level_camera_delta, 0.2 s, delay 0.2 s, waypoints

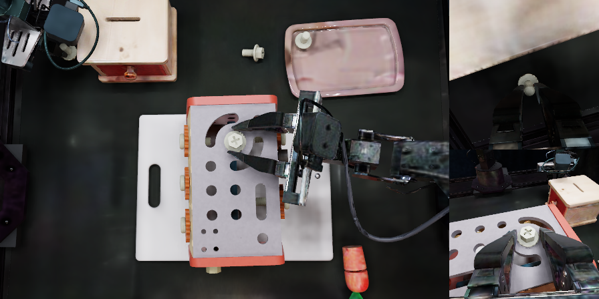R 14 522 75, -93 31 17, 17 -1 98, 30. L -307 666 272, 21 98 -6, -26 0 -97, 11. Camera 698, -1 99 12, 100 1 0

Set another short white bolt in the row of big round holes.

R501500502500501500470 L500500500500499501489
